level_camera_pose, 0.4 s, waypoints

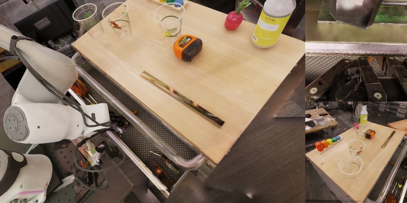R -214 557 237, 31 89 33, -73 0 68, 21. Camera 451, -18 86 47, 98 20 0
R446639309531589533427500568021

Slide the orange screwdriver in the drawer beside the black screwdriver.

R447639309531589534427500568022
